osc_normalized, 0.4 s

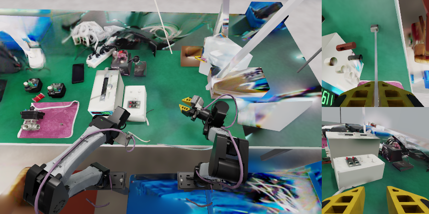R 321 -147 191, 53 85 -5, 84 -51 20, 24. L 200 209 114, 33 33 -89, -91 35 -21, 3. Camera -110 -26 895, 51 -2 -86, 0 -100 2

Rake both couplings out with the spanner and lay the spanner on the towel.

[0.000, 0.000, 0.000, 0.000, 0.000, 0.000, 0.50, 0.026, -0.011, 0.110, -0.004, -0.008, 0.003, 1.00]
